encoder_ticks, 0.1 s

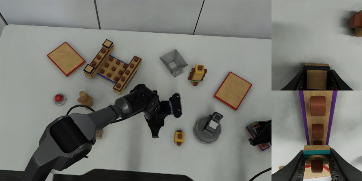R joints -35 105 -46 53 35 68, 320 -407 44, 43 26 -87, -53 85 -1, 30. L joints -45 133 -98 -12 48 48, 325 -71 18, 2 -26 -96, -100 -8 0, 31. Camera 28 -14 943, 40 4 -92, 9 -100 0
1648,3241,1524,2648,2446,2826,30,1533,3563,930,1914,2596,2592,31

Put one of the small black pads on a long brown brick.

1648,3241,1524,2648,2447,2826,0,1533,3563,930,1914,2596,2594,0
